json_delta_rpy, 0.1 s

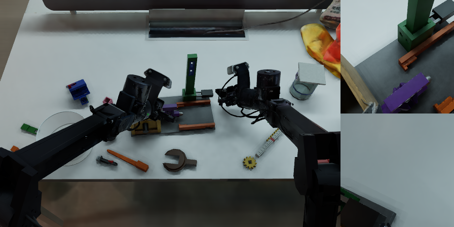R 565 -122 50, 52 70 -50, 55 -72 -42, 0. L 470 64 115, 65 -33 -69, -45 -89 0, 0. Camera -4 -5 852, 51 4 -86, 6 -100 0

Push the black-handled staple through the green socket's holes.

{"left": {"position": {"x": -0.1, "y": -0.6, "z": 0.0}}}
